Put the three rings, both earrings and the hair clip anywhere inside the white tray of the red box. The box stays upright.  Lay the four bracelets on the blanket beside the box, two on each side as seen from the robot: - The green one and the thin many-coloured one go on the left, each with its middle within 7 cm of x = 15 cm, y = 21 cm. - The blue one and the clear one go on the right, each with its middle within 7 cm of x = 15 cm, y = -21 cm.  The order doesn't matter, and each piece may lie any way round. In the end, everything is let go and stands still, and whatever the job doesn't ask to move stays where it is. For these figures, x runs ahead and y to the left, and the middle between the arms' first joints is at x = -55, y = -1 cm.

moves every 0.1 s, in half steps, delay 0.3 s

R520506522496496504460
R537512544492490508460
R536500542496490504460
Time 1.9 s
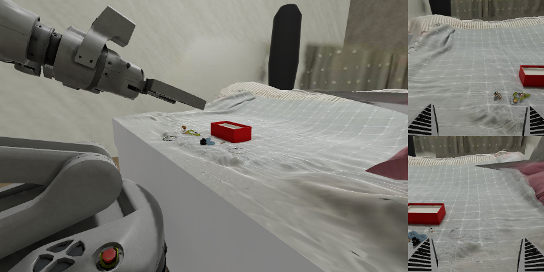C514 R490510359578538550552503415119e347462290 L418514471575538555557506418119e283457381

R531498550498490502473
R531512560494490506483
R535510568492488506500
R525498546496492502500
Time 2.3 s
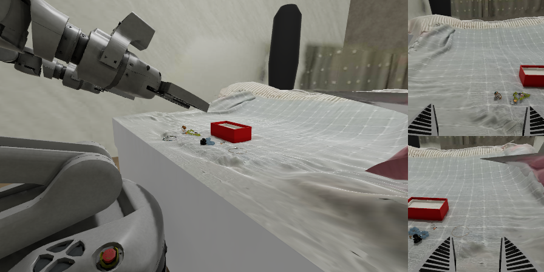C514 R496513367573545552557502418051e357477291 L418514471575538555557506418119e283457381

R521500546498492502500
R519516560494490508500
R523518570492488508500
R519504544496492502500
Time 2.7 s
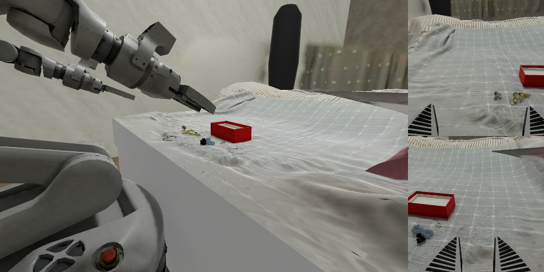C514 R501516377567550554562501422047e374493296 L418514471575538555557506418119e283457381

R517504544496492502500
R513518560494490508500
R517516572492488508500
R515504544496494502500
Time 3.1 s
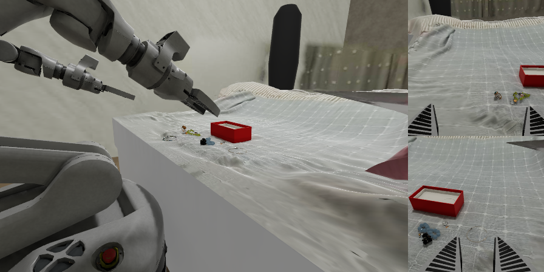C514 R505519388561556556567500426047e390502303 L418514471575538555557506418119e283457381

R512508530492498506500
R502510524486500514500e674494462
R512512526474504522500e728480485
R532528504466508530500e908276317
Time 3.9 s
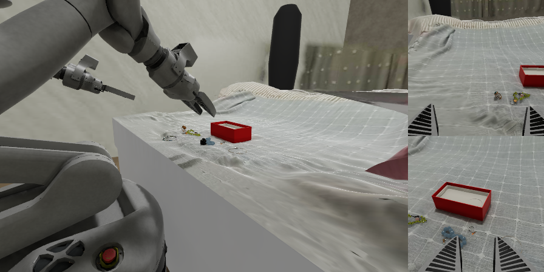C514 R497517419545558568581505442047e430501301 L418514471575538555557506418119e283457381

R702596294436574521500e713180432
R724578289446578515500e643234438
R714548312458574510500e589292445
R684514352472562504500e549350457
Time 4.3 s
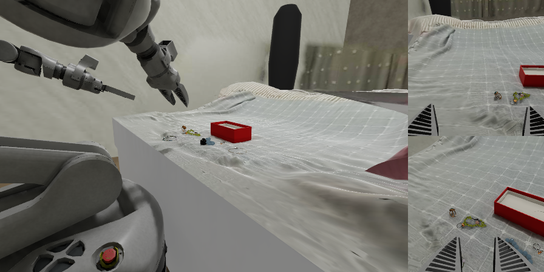C514 R480520432528569567589507455047e466479296 L418514471575538555557506418119e283457381

R639482408488544496500e524404470
R574466499490518502500
R511498544478504520500
R519480574478502518500
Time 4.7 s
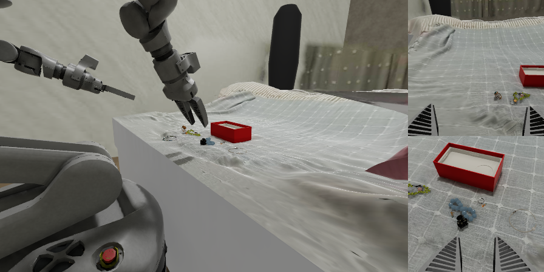C514 R504528408541581542571500430047e481454295 L418514471575538555557506418119e283457381

R509488572476500518500e548428643
R495506564474498520500
R491512562474498522500
R483524554474500524500
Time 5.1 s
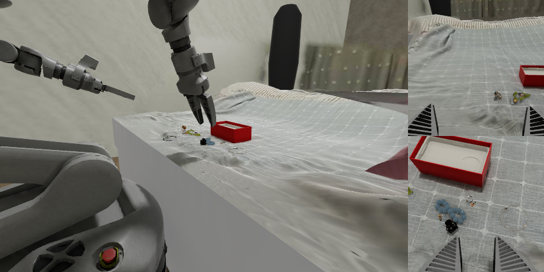C514 R503532416526594524568499427047e490441313 L418514471575538555557506418119e283457381

R483524548478500522500e482476630
R486518532484498516500e481474596
R498508528492498506500
R496516518494498504500
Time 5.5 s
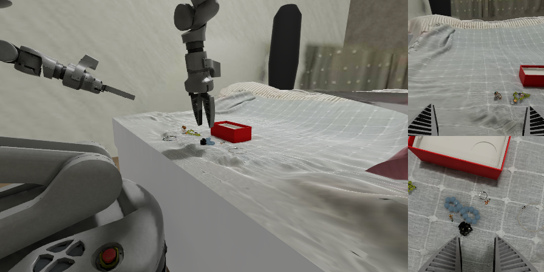C514 R500537425509599505568498426047e491436338 L418514471575538555557506418119e283457381

R490526508494498506500
R488524506494500506500e486492536
R488520504496500506500e488486532
R498502514498498502500
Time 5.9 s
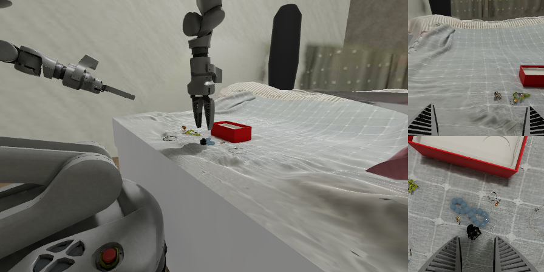C514 R501539430506600501568497427047e488434351 L418514471575538555557506418119e283457381

R498506506
R494512502498500504500
R494514500
R492514502496500504500
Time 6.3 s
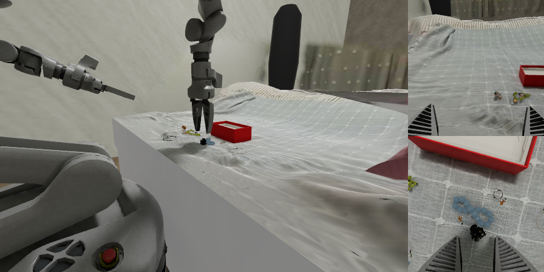C514 R500542431503600498568497427047e486435356 L418514471575538555557506418119e283457381

R492510500e490502518
R494508498e496496508
R498498502
hold
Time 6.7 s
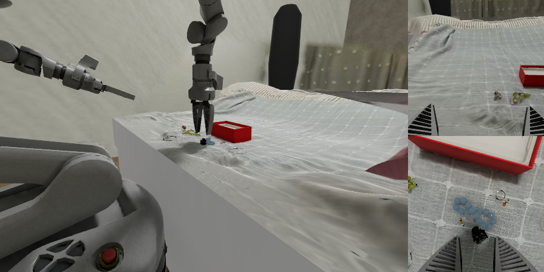C514 R499544431501600496568496427047e484436359 L418514471575538555557506418119e283457381

hold
hold
hold
R498504498500506500500
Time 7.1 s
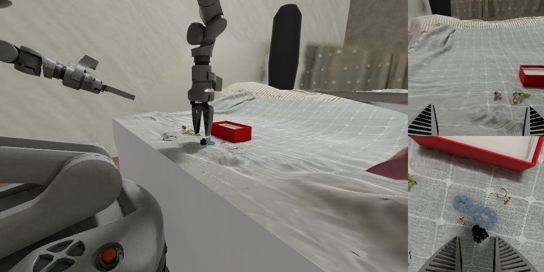C514 R499544431501600496568497427047e484436360 L418514471575538555557506418119e283457381

R500508498500512500500
R508510496500516498500
R506510496500514500500
R504510496500508500500
R502514496
R502516496
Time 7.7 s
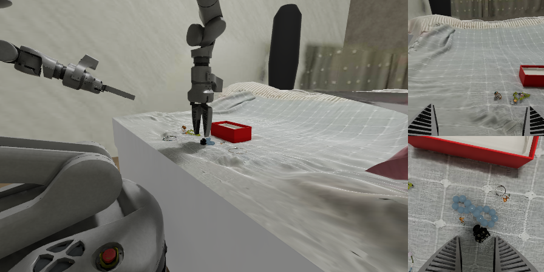C514 R499545431500600497562498422047e484436358 L418514471575538555557506418119e283457381

R502514496
R502514496
R502516498
R504518498
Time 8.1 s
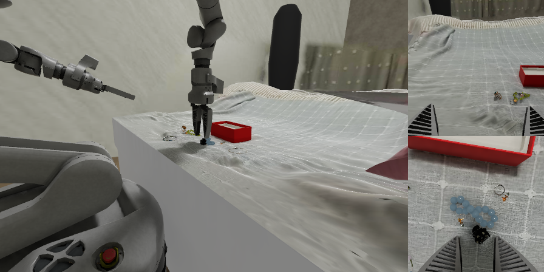C514 R499547431500600497561498421047e484437358 L418514471575538555557506418119e283457381

R504516498
R502514496
R502514496
R502516498
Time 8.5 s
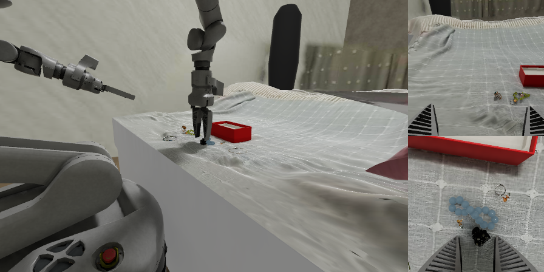C514 R499549431500600497561498420047e484438358 L418514471575538555557506418119e283457381

R502514498
R502514498
R504516498
R502514496
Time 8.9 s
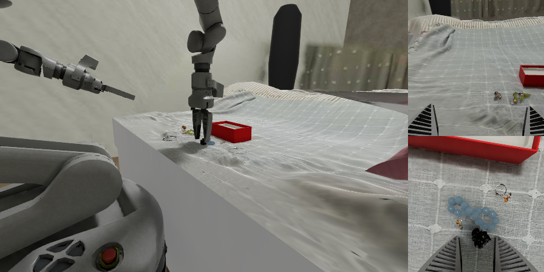C514 R499551431500600497561498421047e484439359 L418514471575538555557506418119e283457381

R500512496
R502512496e496518500
R502512496e496518500
R502512494
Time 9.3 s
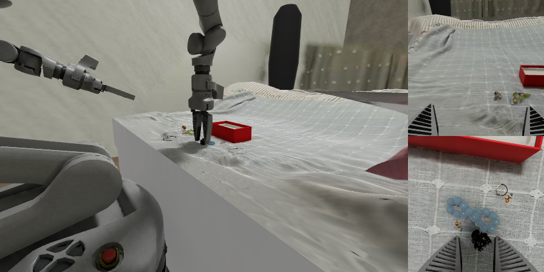C514 R499552431500600497561498421047e483441359 L418514471575538555557506418119e283457381

R504510496
R502508498
R500508500
R500508500
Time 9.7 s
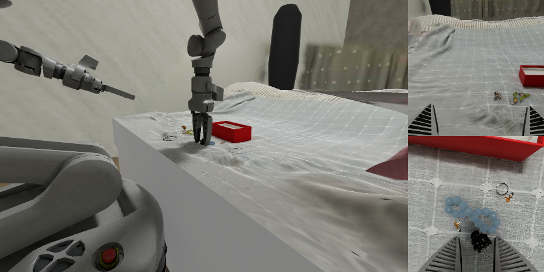C514 R499554431500600497560497420047e483442359 L418514471575538555557506418119e283457381

R498510500
R500500500
hold
R500500500
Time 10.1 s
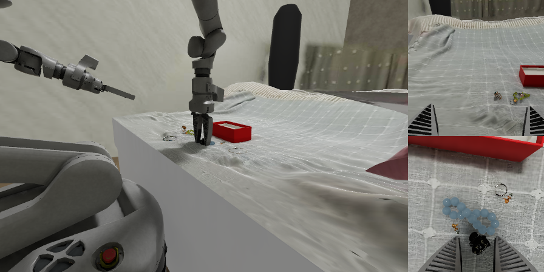C514 R499554431500600497560497420047e483443359 L418514471575538555557506418119e283457381

R500498500
R500496500
R500496500
hold
R502498500
R502500500
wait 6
R500502500
R500504500
R500504500
R498504500
R498504500
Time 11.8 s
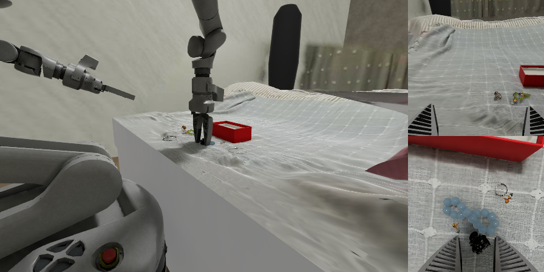C514 R500554431500600497561497420047e483443359 L418514471575538555557506418119e283457381

R496502500
hold
hold
hold
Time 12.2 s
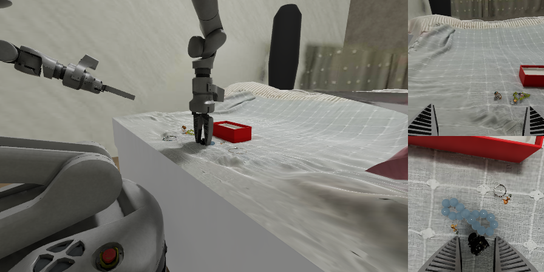C514 R500554430501600496561497421047e483443359 L418514471575538555557506418119e283457381

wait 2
R498494500
R498488500
R498490500500500500460
R500492502500500500460
R502494504500502500474
R502494504500502500474
R500496504500500500474
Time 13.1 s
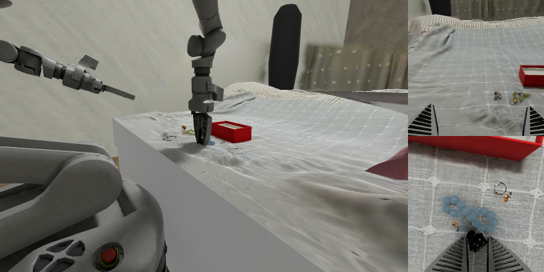C514 R499554430500600496561497421027e483442359 L418514471575538555557506418119e283457381

R498488502
R500482502
R502468502
R502458502
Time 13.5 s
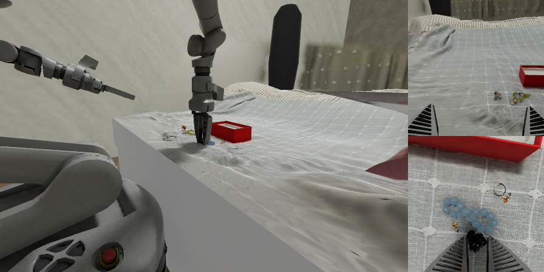C514 R499553430500600496561496421027e483442359 L418514471575538555557506418119e283457381

R504470502
R504488502
hold
hold
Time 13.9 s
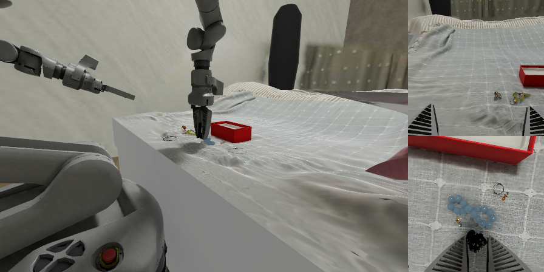C514 R499547430500600496561496421027e484439358 L418514471575538555557506418119e283457381

hold
R518480526504498496490
R533462552508494492490
R537458562512488488490
R535464560514484484490
R533466556514484484490
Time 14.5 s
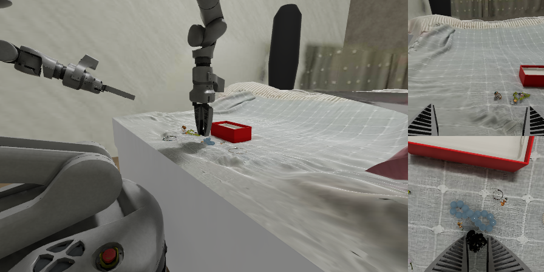C514 R503543435503600499562497422027e483437360 L418514471575538555557506418119e283457381

R533468560516486484490
R535470562516486484490
R535472560516486486490
R535480562516484484490
